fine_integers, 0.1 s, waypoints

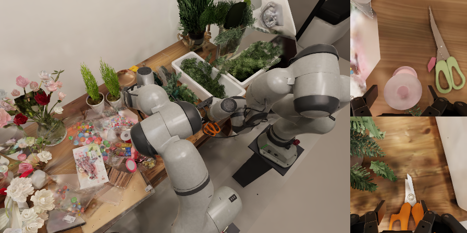R 364 -124 44, 37 -10 -92, -16 -99 4, 65. L 657 89 68, 10 1 -99, 9 -100 0, 88. Camera 37 413 1049, 40 -35 -85, -67 -74 0
36372,-12436,4373,30001,-2350,5874,6475,65679,8904,6754,-31255,-1403,-1646,8756

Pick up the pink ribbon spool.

37469,-13441,2273,29981,-2265,5878,6427,65833,8878,6555,-31302,-1535,-1607,4827
